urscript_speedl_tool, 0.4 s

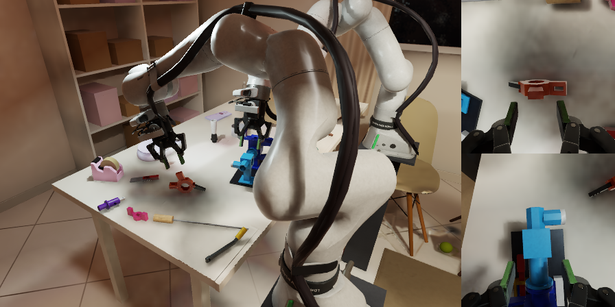R 68 494 968, -14 92 -37, -94 0 35, 57. L -201 528 899, 32 91 -26, -95 33 -2, 48. Camera 642, 0 48 88, 100 1 0

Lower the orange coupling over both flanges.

speedl(in_tool([0.000, 0.000, 0.000, 0.00, 0.00, 0.00]), a=5) # right
rq_move(87) # right
speedl(in_tool([-0.001, -0.006, 0.048, 0.00, -0.01, 0.01]), a=5) # left
rq_move(111) # left
